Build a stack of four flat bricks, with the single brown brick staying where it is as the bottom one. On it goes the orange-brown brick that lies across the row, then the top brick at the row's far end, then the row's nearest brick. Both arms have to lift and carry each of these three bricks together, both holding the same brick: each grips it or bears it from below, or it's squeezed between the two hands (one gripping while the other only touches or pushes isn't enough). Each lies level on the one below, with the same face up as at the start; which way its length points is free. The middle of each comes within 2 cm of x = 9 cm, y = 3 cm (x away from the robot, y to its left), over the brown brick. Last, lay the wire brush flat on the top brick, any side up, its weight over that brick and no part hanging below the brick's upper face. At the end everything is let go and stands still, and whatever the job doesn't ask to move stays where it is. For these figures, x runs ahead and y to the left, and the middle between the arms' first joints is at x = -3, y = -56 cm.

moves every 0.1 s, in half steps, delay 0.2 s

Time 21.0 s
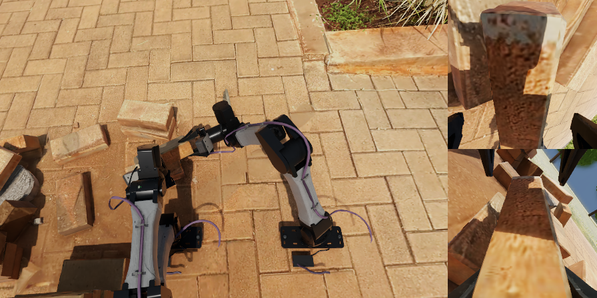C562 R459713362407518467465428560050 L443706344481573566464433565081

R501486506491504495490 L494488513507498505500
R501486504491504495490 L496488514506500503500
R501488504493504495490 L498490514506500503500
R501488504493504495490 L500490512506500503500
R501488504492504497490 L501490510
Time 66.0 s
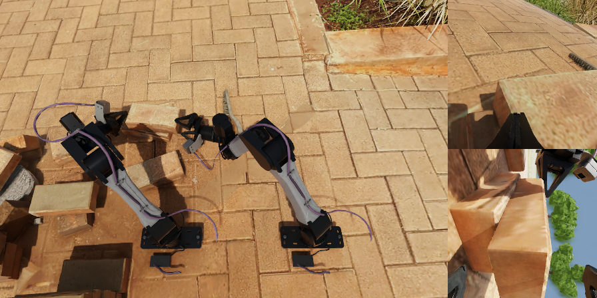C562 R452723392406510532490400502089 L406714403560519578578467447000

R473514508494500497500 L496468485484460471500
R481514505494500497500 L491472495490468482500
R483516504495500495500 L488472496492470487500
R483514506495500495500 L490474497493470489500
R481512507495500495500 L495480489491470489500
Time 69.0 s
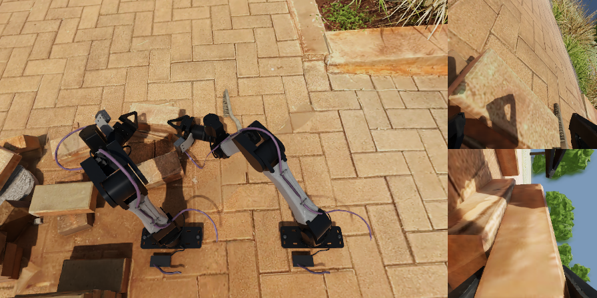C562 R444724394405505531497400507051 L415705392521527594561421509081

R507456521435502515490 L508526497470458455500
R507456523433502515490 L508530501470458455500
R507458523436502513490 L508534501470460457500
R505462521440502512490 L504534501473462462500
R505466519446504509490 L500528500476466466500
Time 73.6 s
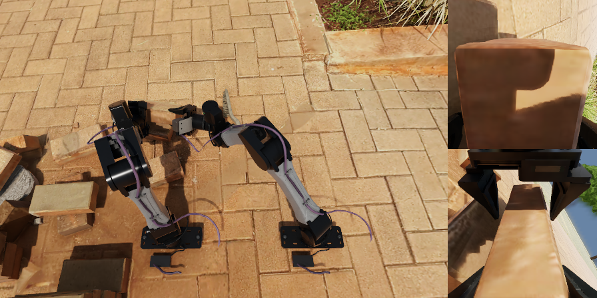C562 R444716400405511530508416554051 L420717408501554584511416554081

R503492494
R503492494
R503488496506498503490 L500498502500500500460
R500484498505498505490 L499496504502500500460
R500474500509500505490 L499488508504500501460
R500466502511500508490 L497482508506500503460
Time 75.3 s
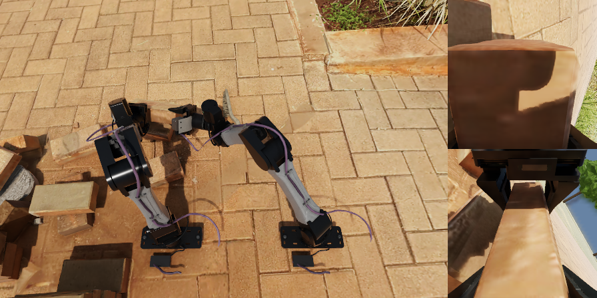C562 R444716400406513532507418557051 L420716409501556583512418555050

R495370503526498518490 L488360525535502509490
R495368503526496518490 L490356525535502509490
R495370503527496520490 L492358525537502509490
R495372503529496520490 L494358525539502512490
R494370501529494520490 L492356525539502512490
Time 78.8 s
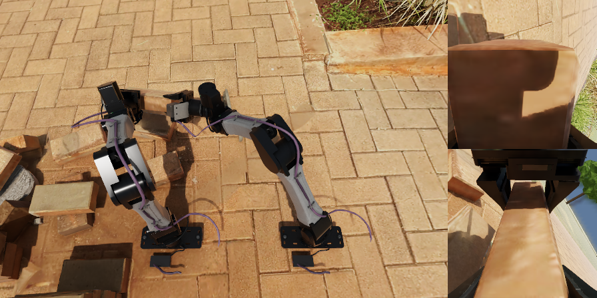C562 R444696400406514530506418558051 L420697408499557582510418557050

L503504505
L501504504
L502504502
R486496482502498502490 L486502484500500500490
R471492466502494502490 L471500464498496500490
R455488445500492502490 L456496441496494499490
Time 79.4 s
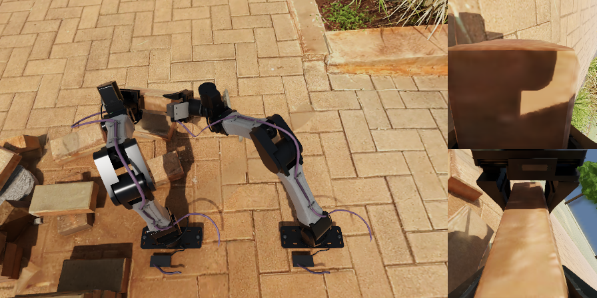C562 R444696400406514530506418557051 L420696408500556583510418556050

R447484434498490502490 L444494421494490499490
R454482439496490501490 L450490424496488501490
R454482439496490501490 L450488422495486503490
R453482435496488499490 L452488425496486501490
R457486444496490499490 L457494433494488501490
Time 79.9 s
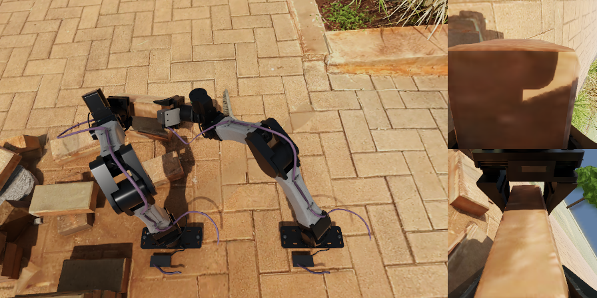C562 R435693389404513525504418557050 L410694397498557582507418557050

R454488441494490497490 L452496427492488499490
R448488436492488497490 L448498422492486499490
R454490441495488495490 L453498429494486499490
R450490438495488495490 L450498426494486499490
R446490436495488495490 L448498424494486499490
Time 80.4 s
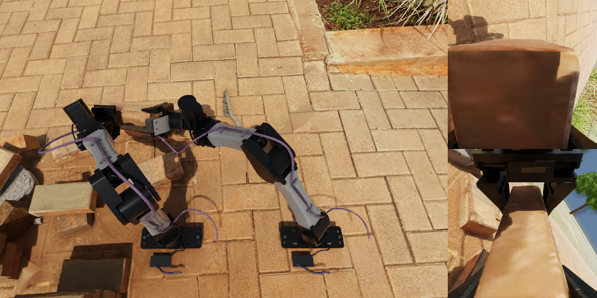C562 R427691379403512521502419559050 L402692386495559581505419559050

R452494441495490495490 L451502431494486499490
R448496438495490495490 L448502426494486499490
R444498436494490497490 L446504426494488501490
R444500438494492497490 L447504430494488501490
R440502437492492499490 L442506425492488503490
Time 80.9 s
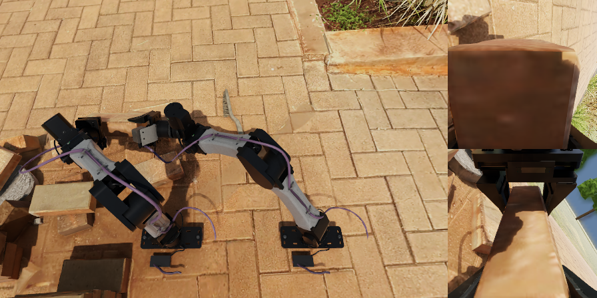C562 R418690368402514516498420560050 L393691373493559580500420560050

R436502436492492501490 L436504424492488503490
R436502440494494501490 L437502431491490505490
R435504442494496501490 L433504428491492505490
R434512440492496501490 L433514428492492503490
R437520445490498499490 L437524433490494501490
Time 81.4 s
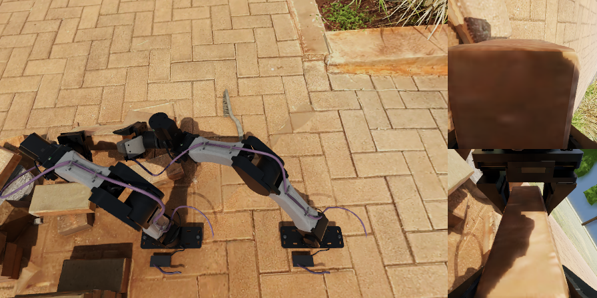C562 R408687355402514510495419559050 L383689359488559580497419559050

R436528440488498496490 L437532431488494500490
R436530438487498494490 L435534428486494498490
R437526443489498494490 L439530431488494498490
R436522438488498496490 L437526429488494498490
R436522436488498496490 L438526427490494499490
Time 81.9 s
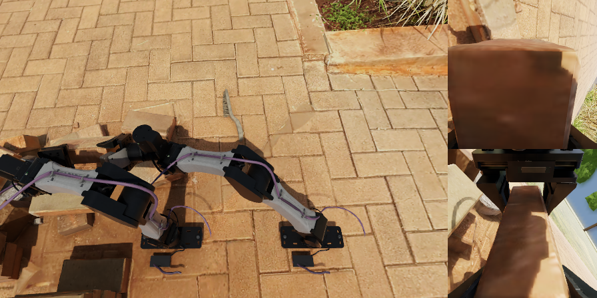C562 R398688344401514507493420560050 L373690347485560578495420560050

R440522439490498497490 L443526431490496497490
R445522444491498495490 L448528436492496497490
R454522453491498495490 L457528446493496495490
R459520460493500495490 L464526455493498495490
R466520467492500497490 L471524464495500495490
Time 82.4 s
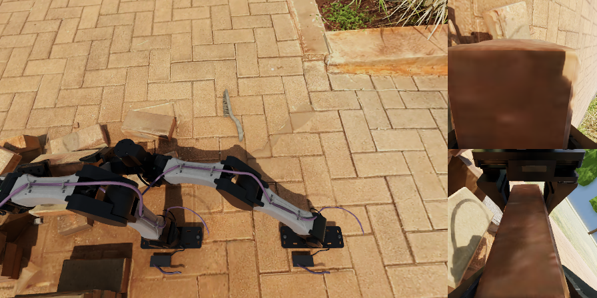C562 R388689333401515504491422562050 L363691335481562576494422562050

R474518472494498497490 L479522475497500494490
R477518477 L483522477497500494490
R479518479 L485522480497500494490
R477518477 L483522477497500494490
R477520477 L483522475497500494490
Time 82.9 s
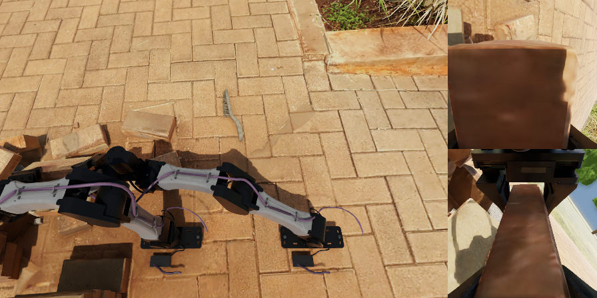C562 R384689329401515503490423563050 L359691331480563575494423563050

R477520475 L483524475499500494490
R477520477 L485524476499500492490
R482520481 L488524482499500492490
R486518486 L492522487499500492490
R489518490 L495522491499500492490
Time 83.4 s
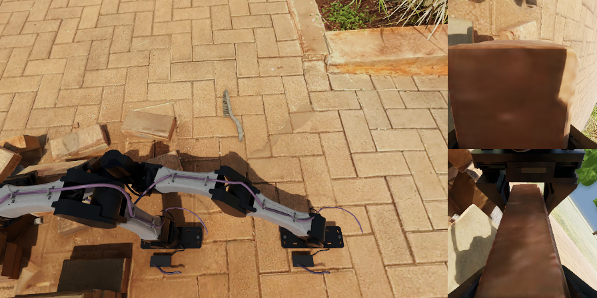C562 R382690326401515503490423563050 L356691327479563574493423564050

R491516491 L497520494499500492490
R489516490 L497520494499500492490
R489518490 L497520494499500492490
R491516493 L497518494499500494490
R495514495 L501516494499500494490
R499506496 L505508497
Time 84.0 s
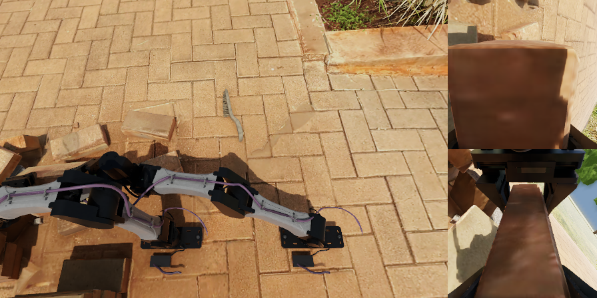C562 R381691325401516503490424564050 L355693327480564574493423564050

L504502499
L506500501
L506500501
R494512499 L498512500
R488522500500498498490 L490524501
R488530500 L490532501
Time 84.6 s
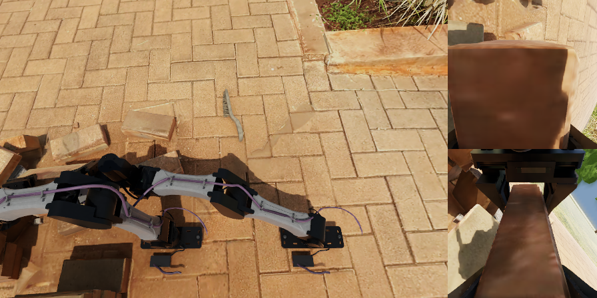C562 R380692324401517503489424564050 L355694326481564574493424564050

R494534501 L492538499
R500534500 L500538500
R502536500 L502538500
R502546500 L504548499
R502554500501498496490 L505558497499496496490
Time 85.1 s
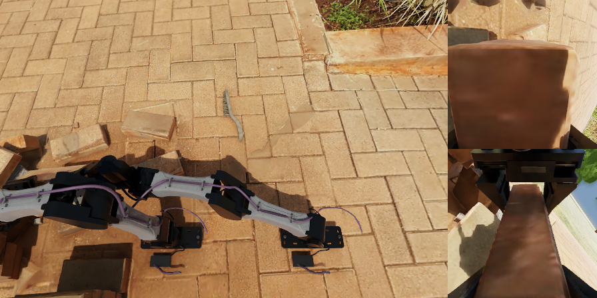C562 R379695324402517503489424564050 L354697326481564574492424564050

R502552500 L505556497497498495490
R504548503 L507550495497498494490
R504544503501498496490 L509544495495498495490
R504546503 L509550495495498493490
R504550501 L511554493493496491490
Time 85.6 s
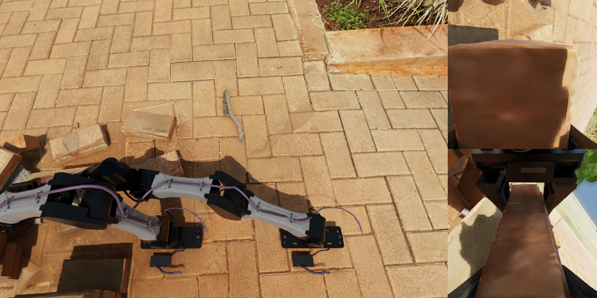C562 R379699324402518503488424564050 L354701326481564574492424564050

R504556501499498494490 L511560493493496491490
R506558503499500494490 L513564492491496491490
R506558503497500494490 L513562492491496491490
R506556503497500492490 L513562494489496490490
R506556503495500491490 L513562494490496488490
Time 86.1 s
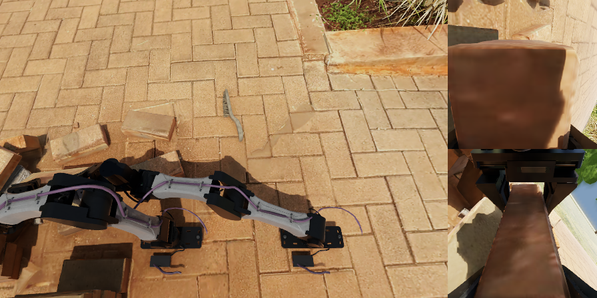C562 R379699324401517503489423563050 L354701326481563575492423563050

R506554503495500491490 L513562494490496488490
R506554503495500491490 L513562494490496488490
R506554503495500491490 L513562494490496488490
R506552503495500489490 L513560494490496488490
R506552503495500489490 L513560494490496488490
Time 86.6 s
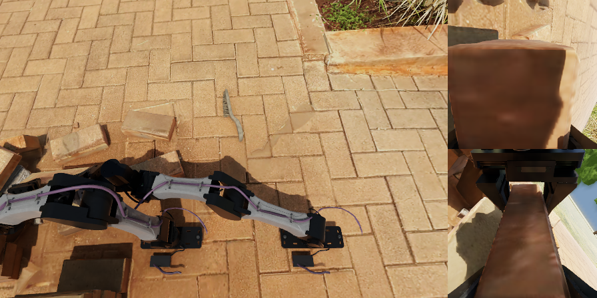C562 R379699324401516503490423563050 L354701326481563575493422563050

R504550503495500489490 L513560494490496488490
R504546503496500487490 L513560494490496486490
R504544503496500487490 L513560492490494486490
R504544503496500487490 L513560492490494486490
R506568497495498481531 L511554493490496488490
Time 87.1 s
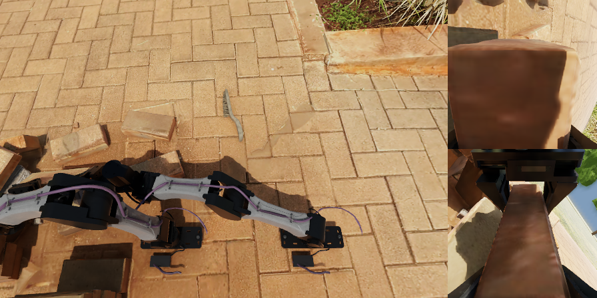C562 R379700324401515503491423563050 L354701326481563576494422563050

R510592489491498475531 L509548495491496491490
R514616486490498468527 L509544495493496491490
R516644476488500458500 L506538497497496492490
R524618475489500464500 L504530499499496494490
R531582478492500473500 L502524500501498496490
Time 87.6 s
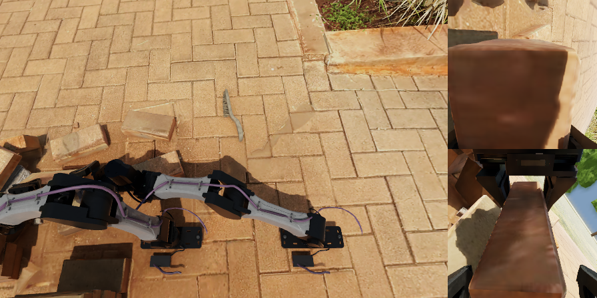C562 R380704325401516503489423563080 L354702326481563575496423563050

R547550484493500481500 L502524500
R553524481494498485500 L502526498
R559504484495498489500 L502526498
R559486486497500494500 L502524500
R552474489499500496500 L502524498
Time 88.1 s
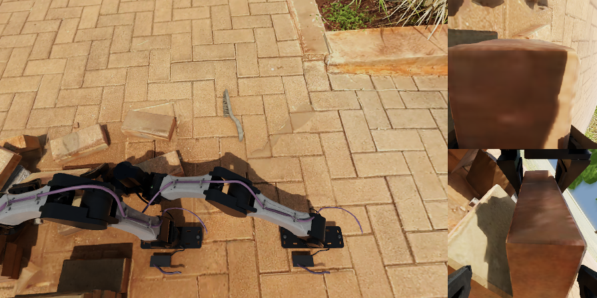C562 R389704325401516503489423563081 L354702326481563575496423563050

R544472492499500496500 L502526498
R534484491499500494500 L502524498
R526510489496500487500 L502524500
R522528489494500483500 L502524500
R518540488493500481500 L502524498
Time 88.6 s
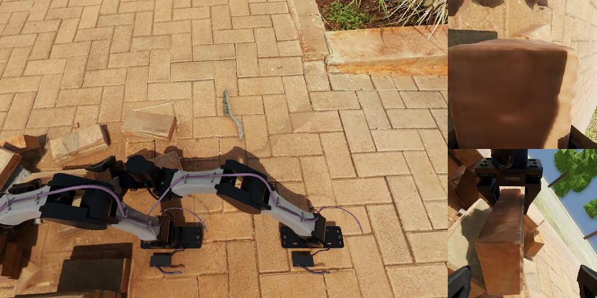C562 R396689325400506503497421561081 L353702326481563575496423563050

R518542488493500479500 L502524500
R516538490493502479500 L502524498
R514536490493502479500 L502524498
R514536490495502479500 L502524500
R514540490493502479500 L502524500
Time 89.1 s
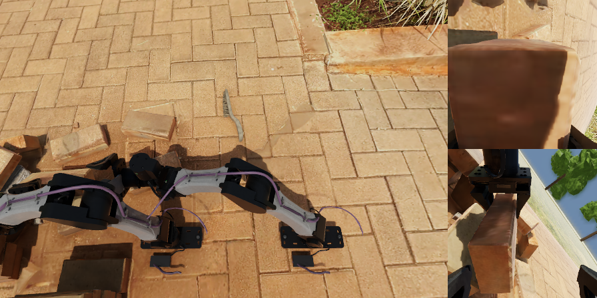C562 R398686325400505503498420560081 L353702326481563575496423563050

R513546492493502479500 L502524500
R509552493493502479500 L502524498
R507556493493502477500 L502524500
R505558491491500477500 L502524500
R503558490491500477500 L502524498
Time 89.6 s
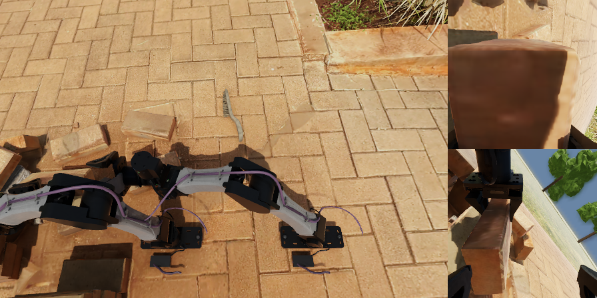C562 R400684325400503503499420560081 L353702326481563575496423563050

R503560490491500477500 L502524500
R503558490491502477500 L502524500
R503558490491502477500 L502524498
R503552492493502479500 L502524498
R503540496494502483500 L502524500
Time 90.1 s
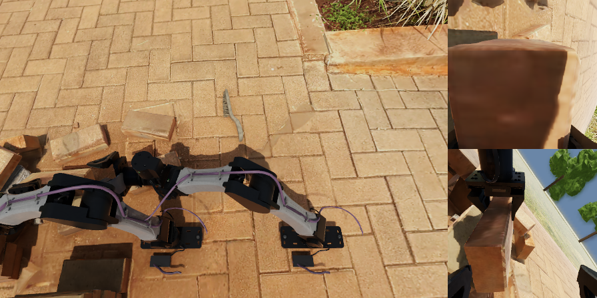C562 R400687325400507503496421561081 L353702326481563575496423563050

R503528496496502487500 L502524500
R500518498497502492500 L502524498
R501510496 L502524500
R499504496 L502524500
R499498496 L502524498
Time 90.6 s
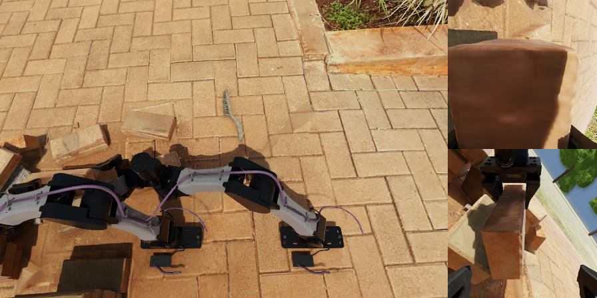C562 R401691325401514504492422562081 L353702326481563575496423563050

R499496496 L502524498
R498496498 L502524498
R500496500 L502524498
R500496500 L502524498
R500496500 L502524500
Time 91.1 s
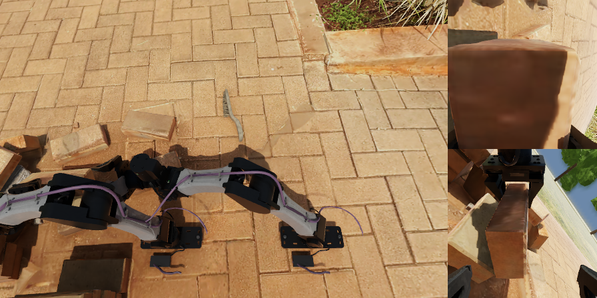C562 R401692325401514504491422563081 L353702326481563575496423563050

R500496500 L502524498
L502524498
L502524498
L502524500
L502524500
L502520498501498496540
L502514498500498498540
L504510499499498496533
L517518496494498487500
L518524488492498487500
L519528480492498487500
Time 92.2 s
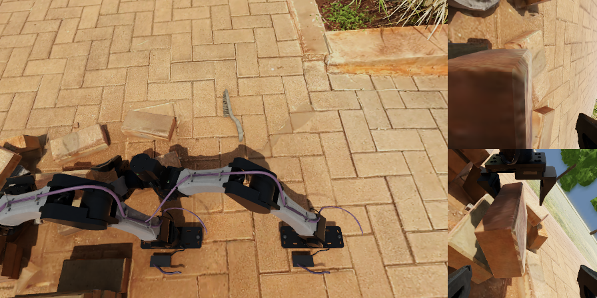C562 R401691325401514504492422562081 L351699327478559578501420560089

L520534473492498487500
L523542467492496485500
L527548465491496481500
L533554468489496476500
L536556471489496474500
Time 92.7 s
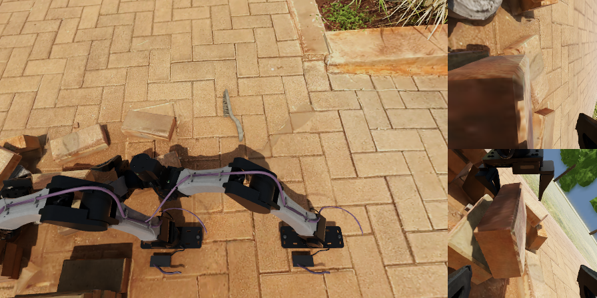C562 R401691325401514504492422562081 L349698323475556579506420559089

L539560469490496470500
L541562469490496468500
L543564470490496468500
L544562472491496466500
L548558474493498467500
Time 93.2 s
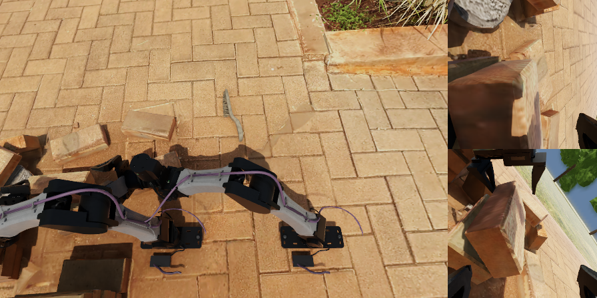C562 R401691325401514504492422562081 L349699318473556578508420560090

L549550470493498467500
L551542469495498465500
L562530474496498457500
L578534477494496445500
L586526478493494436500
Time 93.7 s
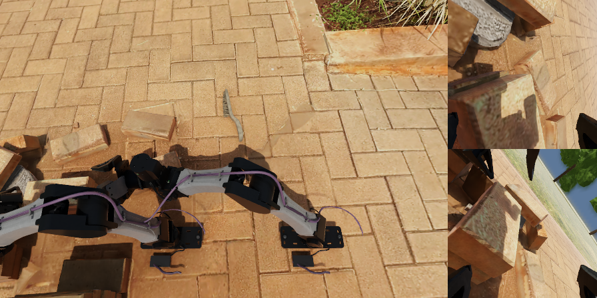C562 R401691325401514504492422562081 L344693312466552578520422560090

L590518480492494430500
L592542491492494428500
L591570499494494426500
L592600503495492423500
L587602500494492424500
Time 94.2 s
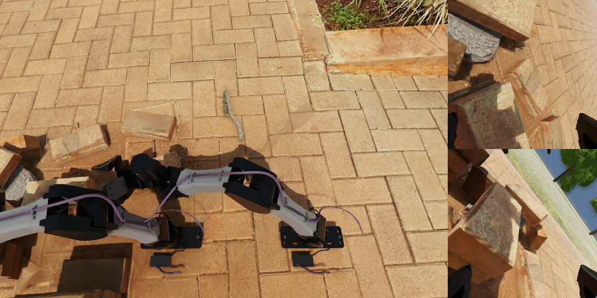C562 R401691325401514504492422562081 L344680308465551578523424560090

L583600500494492428500
L581600499494492428500
L577596499493492432500
L569582498493492438500
L557564498493494449500
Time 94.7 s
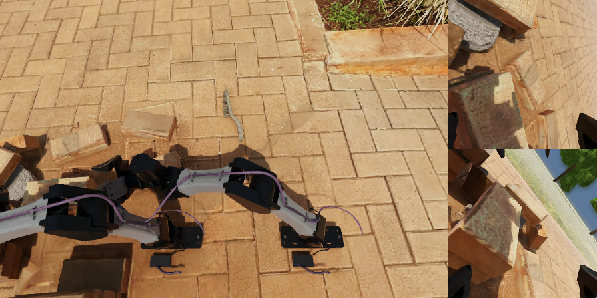C562 R401691325401514504492422562081 L347684309469554579515421560090

L545546496493496461500
L539532497496498469500
L532518500497498477500
L526508504500500484500
L518504504501500490500
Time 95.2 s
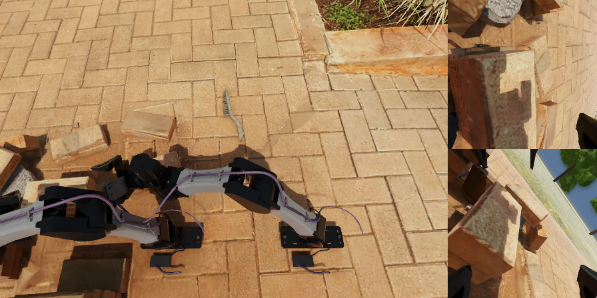C562 R401691325401514504492422562081 L352692308477561575500422563090

L512498504503500494500
L506498503
L502496502
L500496502
L498496502
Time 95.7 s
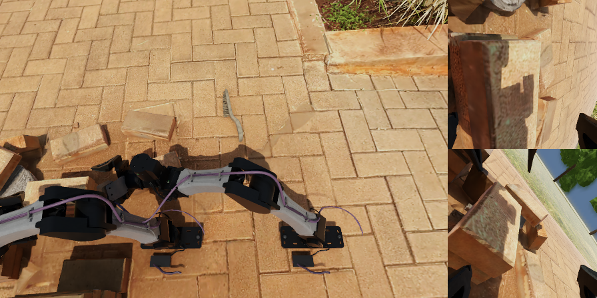C562 R401691325401514504492422562081 L354693308480562575495422563090

L498494502
L498494502
L498494502
L498494502
L500494502
L500494502
R528496500 L525484510497512508500
R559490500 L550472519494522515500
R566486503 L558468520493526519500
R567480515507496505500 L569464524491530523500
R569490530515494506500 L569468524490530525500
R570508536518492503500 L570478522489530523500
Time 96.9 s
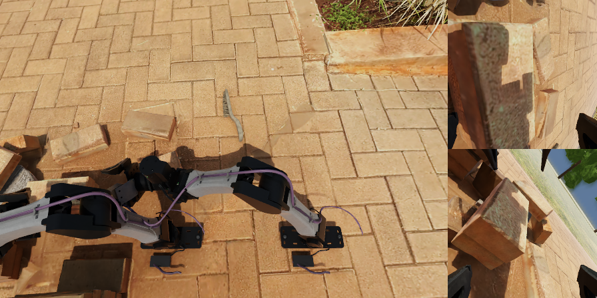C562 R412691323401516503490422562081 L362688311483563576508424564090

R569524540524490499500 L570488522489532521500
R566526535528486500500 L566496519487532522500
R566528534530482500500 L568504518487532522500
R566528535532482500500 L568508516485532522500
R566528535535482499500 L568508516484532524500
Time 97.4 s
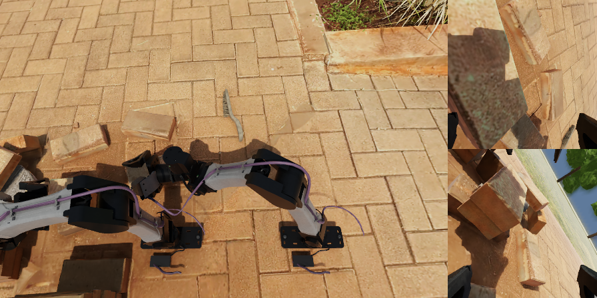C562 R425696331402518502486416553081 L374686316488563577527428564090

R566530534535480499500 L567510515484532524500
R568530532535480499500 L567512515484532524500
R570534532535480499500 L565512515484532524500
R570536530533480499500 L565512513484532524500
R569536530533478499500 L565512513484530524500
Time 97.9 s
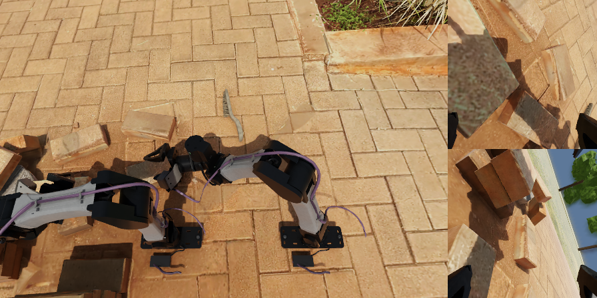C562 R441703341402521498480408534081 L388687321494566575549437560090

R569536530533478499500 L565514513484530524500
R569538528533478497500 L563514513484530524500
R571542526533478497500 L561514513484532524500
R571548526531478494500 L561514513484532524500
R567552524527478494500 L557516510484530524500
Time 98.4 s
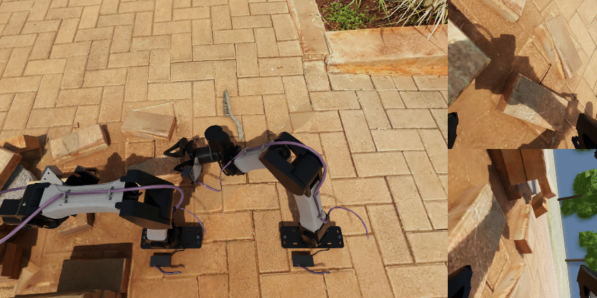C562 R455709350403522495477404514081 L402688325499570571568448552090

R552572515521480493500 L565516513484532526500
R535590507517482492500 L573518514484534528500
R521592495507484491500 L555514510485526522500
R504602488501488490500 L551518509484526526500
R491598489499492494500 L551526511484530528500
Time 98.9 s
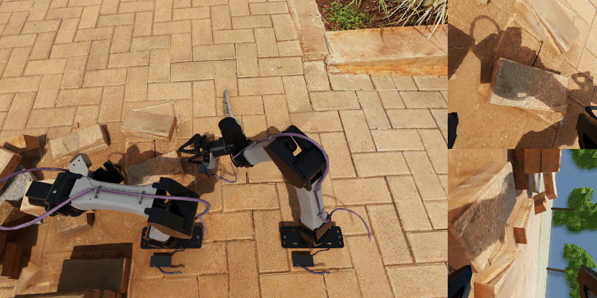C562 R462716355403525492475403498081 L416690329503574568583460540090

R491578491497494495500 L549550513482536530500
R495556495496496497500 L535566509481534532500
R494526497 L502582502483528532500
R496520497 L480590499485524532500
R497524495 L466566497490518529500
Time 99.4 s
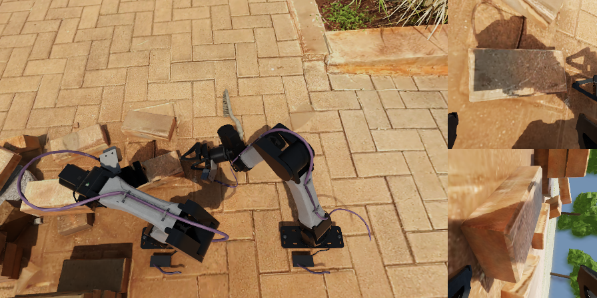C562 R462725354404526491474403496081 L429701332509580560595475519090

R499528496494496497500 L462562501494520531500
R499526496495496495500 L461558503494520529500
R499518496 L465562501494520527500
R501506496 L470542500495516523500
R501504494 L471532502497514524500
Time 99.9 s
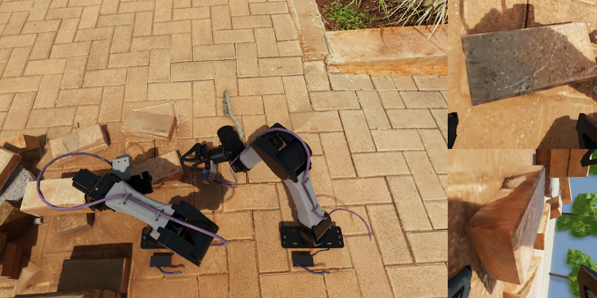C562 R461728354404527490474404497081 L426714331508583555598484510090

R503506494 L473528502497512522500
R503506496 L478530501495512520500
R500504498 L480530499494510515500
L480526499496510516500
L482524497496508514500
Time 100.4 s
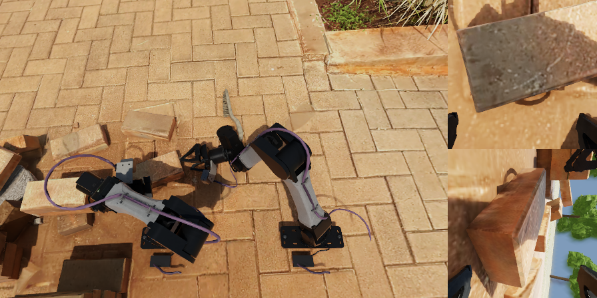C562 R462728354404527489473404497081 L424720332506584554599490505090

L484522498496508514500
L482522497494508513500
L484520498494506511500
L484514498494504511500
L488510496497504510500
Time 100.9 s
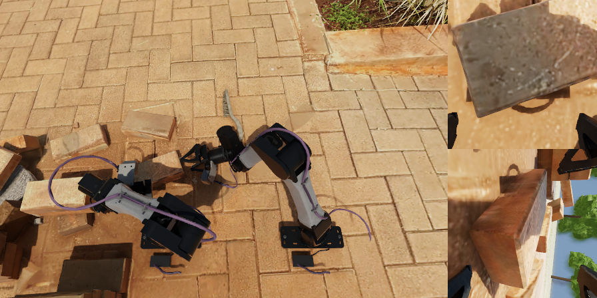C562 R462728354404527489473404498081 L423723332506584553600493501090

L488506496497504508500
L490506497497502508500
L490506497497502506500
L492506497497502506500
L492504497497500506500
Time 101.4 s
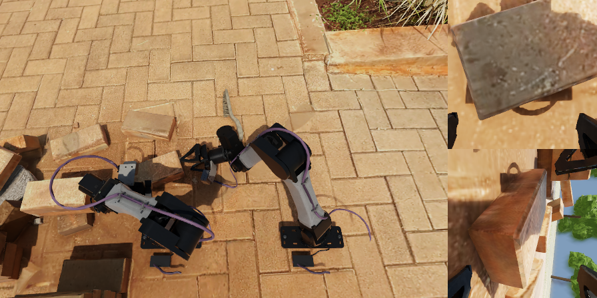C562 R462728354404527489473404498081 L423724332505585553600495499090

L494504497
L496502497
hold
hold
hold
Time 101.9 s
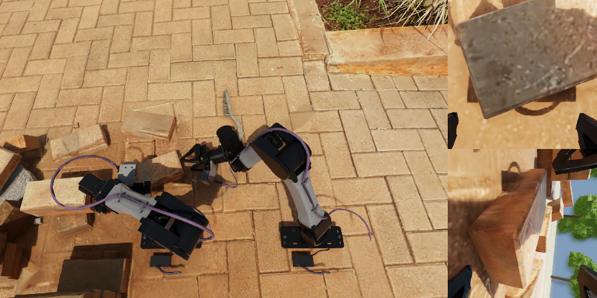C562 R462728354404527489473404498081 L422725331503585552600497499090

hold
R494502501 L500518502
R484504502500502500500 L499536506500502500500
R478506501 L497550508
R477506503 L492550513
R485502506 L488532514
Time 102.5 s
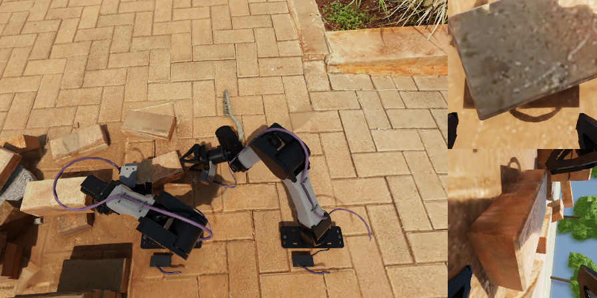C562 R459729353405528488473404498081 L423731331505586551600495498090

R487498508502506502500 L487524518503500505500
R487496506502506502500 L487518520503500505500
R487496504502506502500 L492518517
R487494504 L496508518
R487494504 L499500520504498501500
